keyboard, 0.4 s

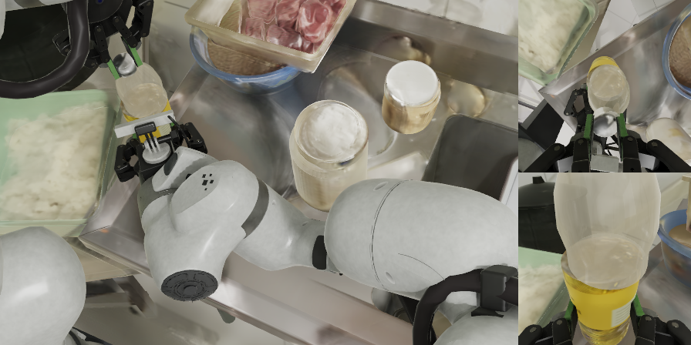R -260 812 570, -29 30 91, 95 -1 30, 58. L -260 647 567, 1 100 2, 84 -1 55, 30. Camera 891, -9 86 50, 99 11 0

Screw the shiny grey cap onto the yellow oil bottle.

R> r1 x20 L> z29
